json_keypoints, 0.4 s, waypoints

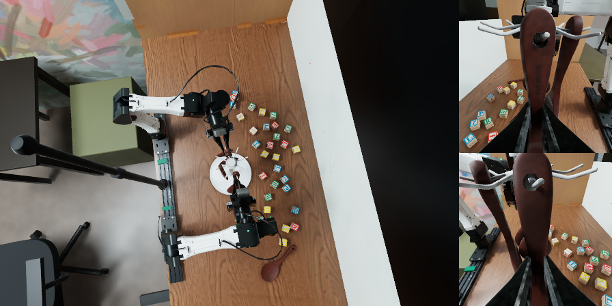R 332 -66 345, -5 98 -19, 100 5 -2, 14. L 311 62 342, 17 -98 -12, -98 -17 4, 14. Camera 299 -120 1261, 3 18 -98, 99 -15 0
{"right": {"points": [338.4, -183.3, 367.9, 315.4, -66.3, 345.6, 349.5, -64.8, 344.9]}, "left": {"points": [291.5, 179.1, 356.8, 294.8, 58.8, 342.6, 327.9, 64.6, 341.3]}}

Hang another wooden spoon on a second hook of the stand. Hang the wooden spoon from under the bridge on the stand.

{"right": {"points": [338.4, -183.3, 367.9, 304.3, -66.9, 345.8, 360.6, -64.3, 344.6]}, "left": {"points": [291.5, 179.1, 356.8, 283.9, 56.9, 343.1, 338.8, 66.5, 340.9]}}
